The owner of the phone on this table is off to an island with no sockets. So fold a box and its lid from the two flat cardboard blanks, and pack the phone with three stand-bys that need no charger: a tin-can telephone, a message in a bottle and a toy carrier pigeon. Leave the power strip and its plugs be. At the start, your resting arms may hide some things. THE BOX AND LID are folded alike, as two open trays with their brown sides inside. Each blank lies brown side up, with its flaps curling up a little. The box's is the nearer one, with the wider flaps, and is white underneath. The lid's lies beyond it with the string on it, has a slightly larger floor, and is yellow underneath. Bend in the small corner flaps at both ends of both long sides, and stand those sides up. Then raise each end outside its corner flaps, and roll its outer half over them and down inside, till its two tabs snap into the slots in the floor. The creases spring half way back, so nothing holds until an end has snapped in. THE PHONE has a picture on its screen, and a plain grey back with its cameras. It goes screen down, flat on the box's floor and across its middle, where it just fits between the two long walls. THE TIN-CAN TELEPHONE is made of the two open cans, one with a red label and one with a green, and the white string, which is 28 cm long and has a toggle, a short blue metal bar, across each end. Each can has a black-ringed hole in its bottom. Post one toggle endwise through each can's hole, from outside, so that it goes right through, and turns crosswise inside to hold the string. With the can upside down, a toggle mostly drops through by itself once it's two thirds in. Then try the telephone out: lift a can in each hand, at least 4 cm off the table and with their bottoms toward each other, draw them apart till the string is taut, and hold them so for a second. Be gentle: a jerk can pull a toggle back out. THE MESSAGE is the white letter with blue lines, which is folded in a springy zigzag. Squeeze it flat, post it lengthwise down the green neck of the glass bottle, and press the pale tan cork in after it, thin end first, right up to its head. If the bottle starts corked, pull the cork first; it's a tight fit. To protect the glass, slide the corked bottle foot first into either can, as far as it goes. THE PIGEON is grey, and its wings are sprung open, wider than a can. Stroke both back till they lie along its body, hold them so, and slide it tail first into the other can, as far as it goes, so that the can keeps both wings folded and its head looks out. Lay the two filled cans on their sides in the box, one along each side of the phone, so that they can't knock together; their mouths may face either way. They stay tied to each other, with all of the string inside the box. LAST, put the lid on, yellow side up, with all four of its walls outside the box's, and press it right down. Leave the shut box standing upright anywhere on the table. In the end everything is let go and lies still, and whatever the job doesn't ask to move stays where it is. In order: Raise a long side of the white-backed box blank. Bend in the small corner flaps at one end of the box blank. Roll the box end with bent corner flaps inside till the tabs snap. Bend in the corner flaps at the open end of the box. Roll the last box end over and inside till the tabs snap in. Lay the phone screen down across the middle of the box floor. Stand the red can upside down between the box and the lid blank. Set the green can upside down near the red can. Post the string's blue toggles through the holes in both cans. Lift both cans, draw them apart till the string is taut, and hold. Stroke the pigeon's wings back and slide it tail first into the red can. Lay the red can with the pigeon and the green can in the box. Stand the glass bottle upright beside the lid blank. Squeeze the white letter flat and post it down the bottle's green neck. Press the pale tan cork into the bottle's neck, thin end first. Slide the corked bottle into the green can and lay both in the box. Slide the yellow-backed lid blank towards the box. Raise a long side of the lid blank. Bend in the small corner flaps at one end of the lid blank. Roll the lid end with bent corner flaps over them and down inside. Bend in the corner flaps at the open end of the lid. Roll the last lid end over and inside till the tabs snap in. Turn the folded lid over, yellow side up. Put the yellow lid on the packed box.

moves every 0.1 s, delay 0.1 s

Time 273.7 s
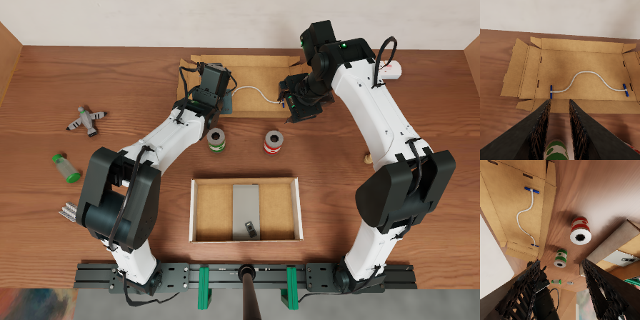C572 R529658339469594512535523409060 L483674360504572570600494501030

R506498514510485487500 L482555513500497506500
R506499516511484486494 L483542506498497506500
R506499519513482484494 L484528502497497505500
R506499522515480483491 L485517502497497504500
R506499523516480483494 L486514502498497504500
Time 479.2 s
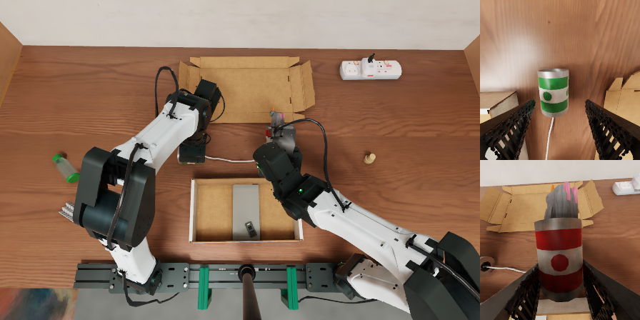C572 R525671319498565576600500503052 L465685322480598506499494600077

L503512494497500500500
L503513494497499500500
L503513495497499500500
L503513496497499500500
L503513496
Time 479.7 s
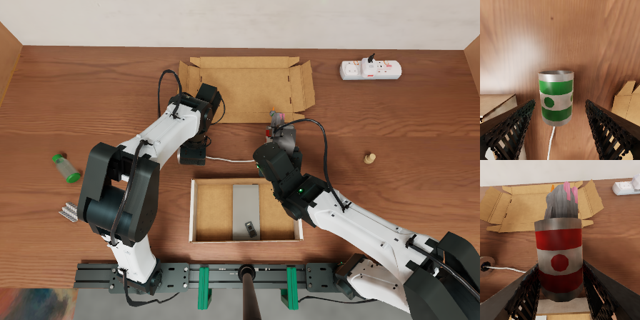C572 R525671319498565576600500503052 L465689321479598503499496600077

L503513497497500500500
L503509497
L503509497
L503507499499500500500
L503507498
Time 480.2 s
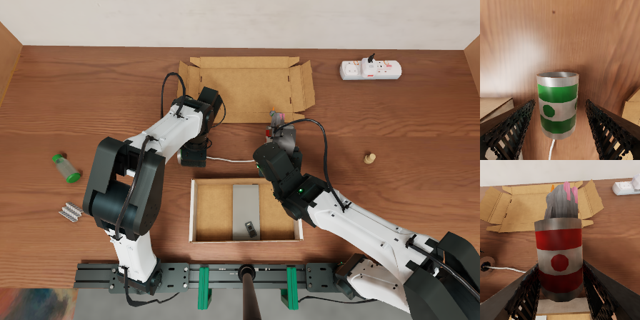C572 R525671319498565576600500503052 L465693320479598501498499600077

L503509497498500501500
L503510498
L503510498498500500500
L503506498
L503503498
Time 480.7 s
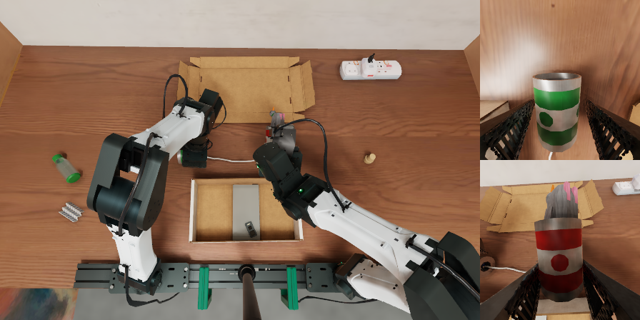C572 R525671319498565576600500503052 L465696320478598499498501600077

L503502499
L503502499
L503502498
L503502499
L503502499
L503502498
L503502498
L503502498
L503502498
L503502498
L503502498
L503501498
L502501499
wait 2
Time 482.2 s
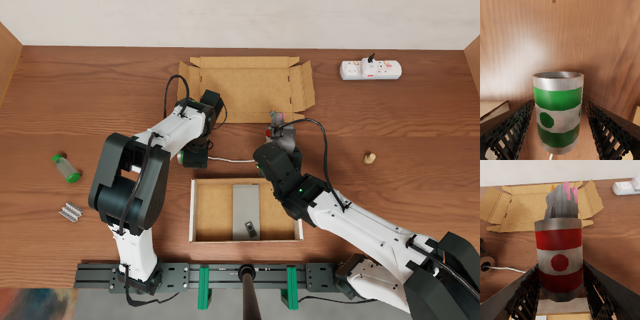C572 R525671319498565576600500503052 L465697320479598499498501600077

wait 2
L501500500500500500463
L501500500500500501463
L501500500500500500482
L501499500500500500489
L501499500500500500489
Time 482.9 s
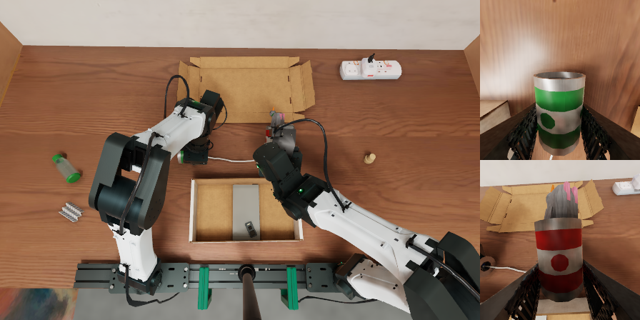C572 R525671319498565576600500503052 L465697320479598499498501600052

L501500501500500500489
hold
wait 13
R501497496498500500490 L500484500
R501492492497500501490 L500469500
R500487490497500502490 L500456502
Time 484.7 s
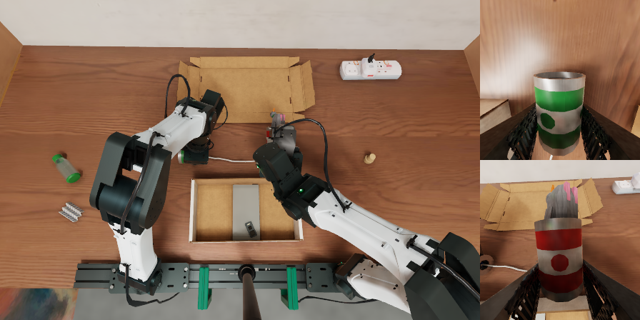C572 R526672317500567574600497502052 L465695318478597495498505600052

R496486495499500504490 L501460507505500499490
R495487494498499504490 L501453507507502498490
R497490491496499503490 L501444504506503498490
R497488489495498503490 L501435504507504498490
R494489493497498504490 L502445507509504497490
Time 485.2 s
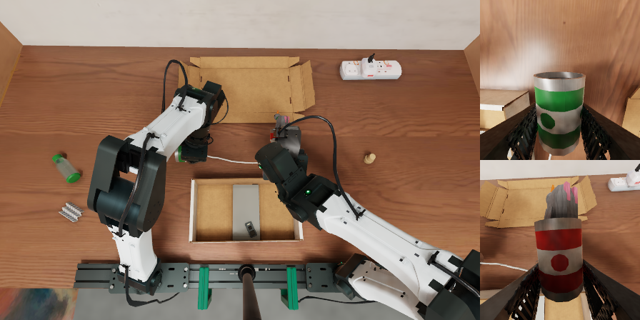C572 R527667314500570571600498502052 L466685317476597492498508600052

R494489490496498504490 L503450499509512497490
R496491484493498504490 L504452490507520497490
R497491480492499504490 L505453484506526497490
R495489480492499506490 L504457480505528498490
R495491479492499506490 L501468476503529499490
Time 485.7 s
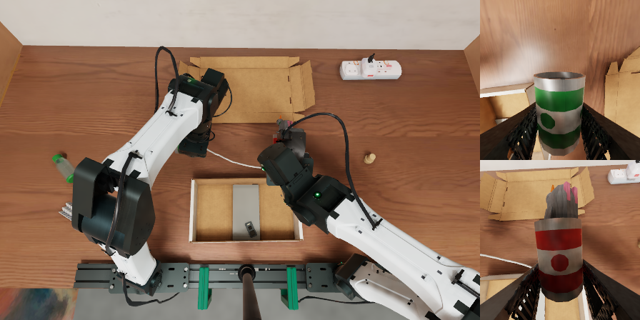C572 R528663308499576565600499502052 L469670317480598502515501599052

R496494478491499506490 L501476474502529500490
R496497478491499505490 L500481475503530499490
R496499478491499505490 L502483476504530499490
R496501477490499505490 L502485476504530499490
R496501476490499505490 L503488476503530499490
